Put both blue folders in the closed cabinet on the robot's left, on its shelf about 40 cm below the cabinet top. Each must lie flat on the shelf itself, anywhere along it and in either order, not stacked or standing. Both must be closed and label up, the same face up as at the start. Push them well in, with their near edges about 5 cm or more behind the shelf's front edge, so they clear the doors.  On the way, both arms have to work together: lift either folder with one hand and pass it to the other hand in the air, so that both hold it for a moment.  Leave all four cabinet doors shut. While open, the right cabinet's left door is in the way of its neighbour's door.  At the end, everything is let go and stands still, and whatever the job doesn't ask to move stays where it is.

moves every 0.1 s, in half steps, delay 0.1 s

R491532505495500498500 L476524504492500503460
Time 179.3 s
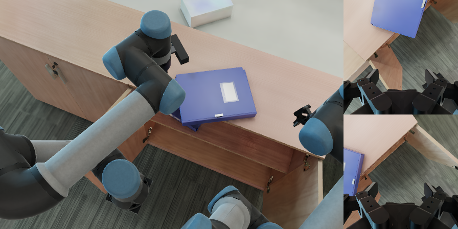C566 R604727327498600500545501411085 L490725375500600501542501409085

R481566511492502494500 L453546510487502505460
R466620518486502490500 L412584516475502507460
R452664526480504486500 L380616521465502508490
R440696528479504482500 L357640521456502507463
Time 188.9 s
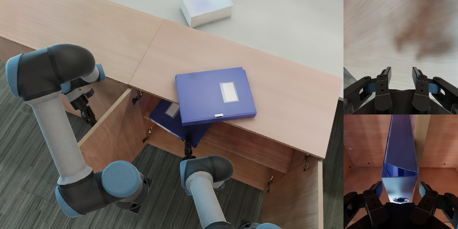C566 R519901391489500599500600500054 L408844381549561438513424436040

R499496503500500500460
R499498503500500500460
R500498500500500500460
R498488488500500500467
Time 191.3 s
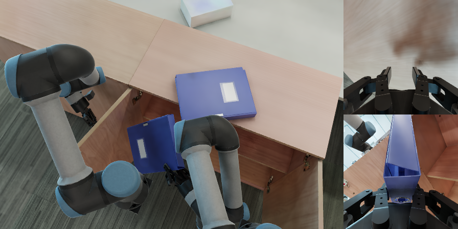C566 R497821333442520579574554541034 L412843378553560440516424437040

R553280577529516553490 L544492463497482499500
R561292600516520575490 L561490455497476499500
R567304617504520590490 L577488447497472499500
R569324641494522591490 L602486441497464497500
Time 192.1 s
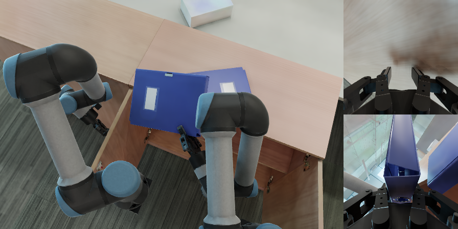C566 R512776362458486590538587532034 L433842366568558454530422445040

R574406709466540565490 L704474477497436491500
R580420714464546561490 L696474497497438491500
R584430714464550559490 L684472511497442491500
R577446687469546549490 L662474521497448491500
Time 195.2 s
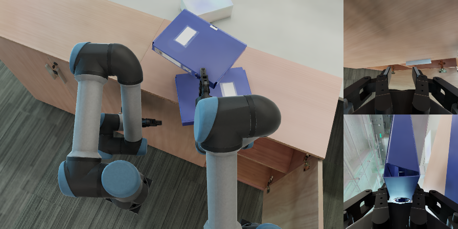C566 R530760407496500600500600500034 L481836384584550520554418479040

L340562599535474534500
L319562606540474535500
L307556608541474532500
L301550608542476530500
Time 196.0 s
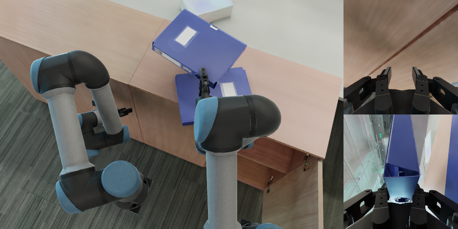C566 R530760407496500600500600500034 L439847408564557553576443469040

L286532590539484527500
L285530587537486527500
L284528580535486528500
L283526576535488528500
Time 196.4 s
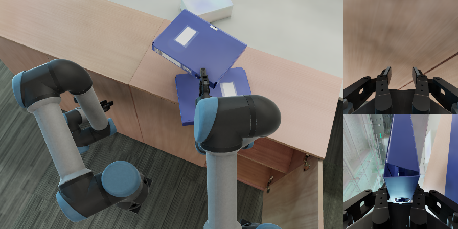C566 R530760407496500600500600500034 L413851420553553566584457466040

L282524573533488529500
L281522571534490530500
L280520569532492531500
L280516567532494531500
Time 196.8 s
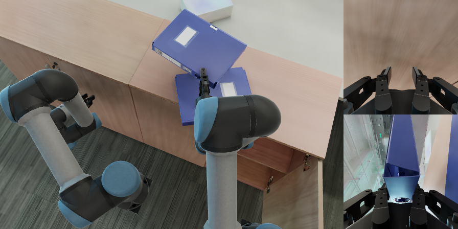C566 R530760407496500600500600500034 L387853429544549576590473465040

L283510570534496530500
L285504576534500530500
L317500571533502527500
L349496564530504524500
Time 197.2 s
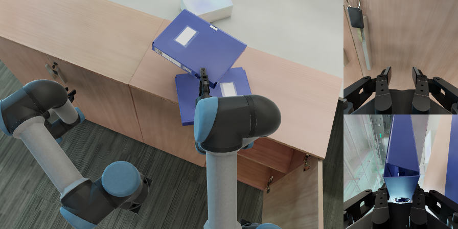C566 R530760407496500600500600500034 L361853438537543583593490464040

L397498545521504516500
L438500528512502511500
L467504514506502504500
L485508505
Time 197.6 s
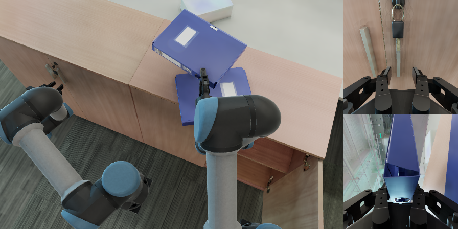C566 R530760407496500600500600500034 L349851444535538586593499462040

L494510500
L499510498
L501510497
L501508497
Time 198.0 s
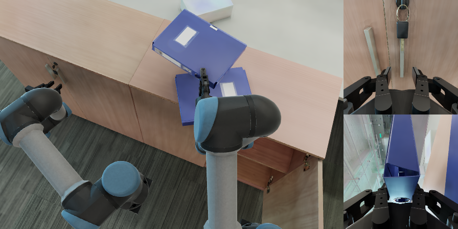C566 R530760407496500600500600500034 L348852444536538585592500462040

L502504499
hold
hold
hold
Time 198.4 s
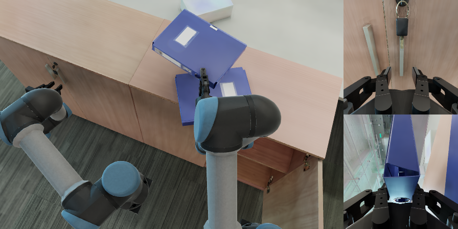C566 R530760407496500600500600500034 L348853444536538585592499462040

hold
L507506519501500502485
L515514537501500502485
L521520552501500502485
L524526562
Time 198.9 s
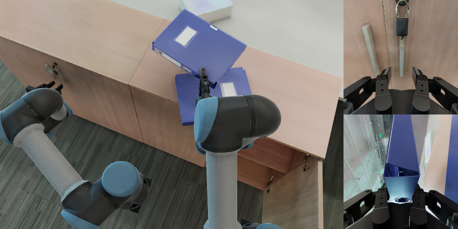C566 R530760407496500600500600500034 L349854446536538585592500462034

L523524558500500500491
L521522552
L515516537
L511510526
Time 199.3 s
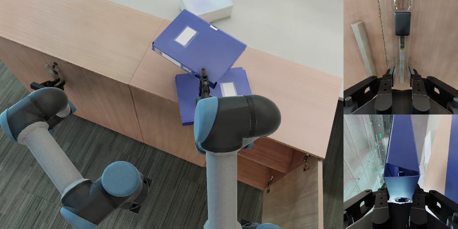C566 R530760407496500600500600500034 L352856453536538585592500462025

L507506514
L503502509
L502502506
hold
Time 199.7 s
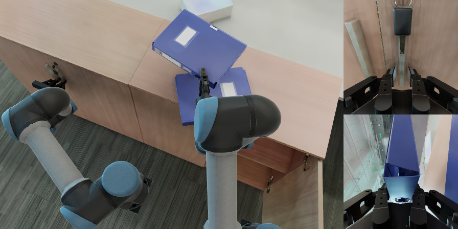C566 R530760407496500600500600500034 L352857454536538585592500462025

hold
L500500500500500500475
L500500500500500500475
L500500500500500500475
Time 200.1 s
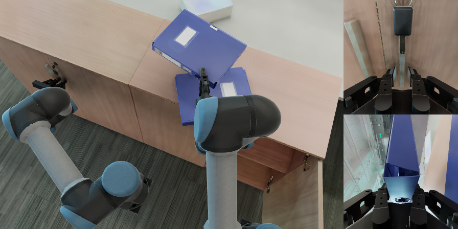C566 R530760407496500600500600500034 L352857455536538585592500462025

hold
L500500500500500500482
L502498495500500500491
L495498474500494500491
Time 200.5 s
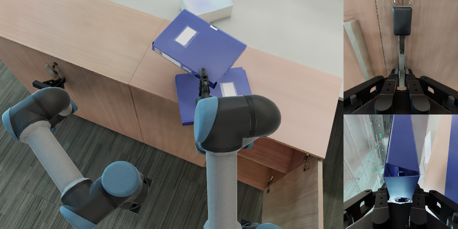C566 R530760407496500600500600500034 L353857455536538585592500462009

L490498453500488500491
L479498412500476500491
L474498378500466500491
L473498346500456500491
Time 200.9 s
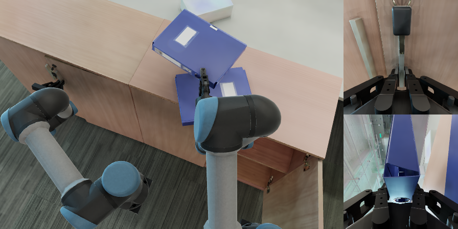C566 R530760407496500600500600500034 L351857448530538588595500468009

L474498325499450498491
L484500311499448498491
L492500302499446498491
L503500299499444498491
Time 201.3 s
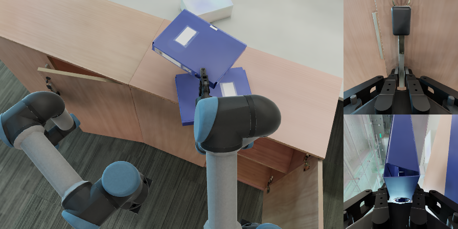C566 R530760407496500600500600500034 L347857428511537592599501488009

L515500297499444498491
L525500307499446498491
L533502317499450498491
L530502356499460498491
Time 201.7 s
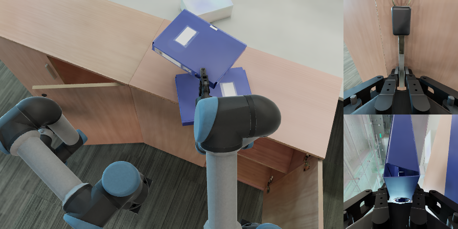C566 R530760407496500600500600500034 L349857405489537592599501511009

L526502393499472498491
L518502432499482498491
L513502459499490498491
L509502478
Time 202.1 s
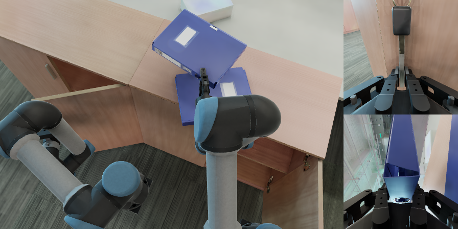C566 R530760407496500600500600500034 L351857393479537590597500522009

L506502487
L506502492
L504502492
L504502494
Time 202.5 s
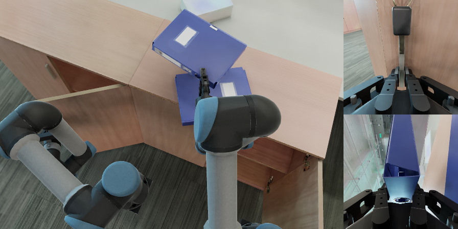C566 R530760407496500600500600500034 L351857392478537590597500524009

L502502495
L502502495
L502502495499500498540
L504502494499500498540
L502502495499500498540
L502502495499500498540
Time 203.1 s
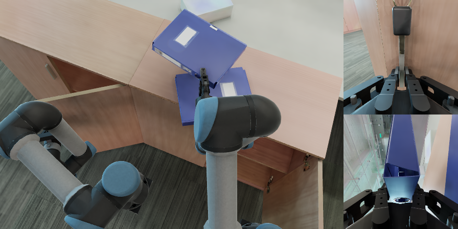C566 R530760407496500600500600500034 L352857392478537590597500524014

L505492473496500501540
L506482451495500504540
L481476441479502520540
L453468440464506536536
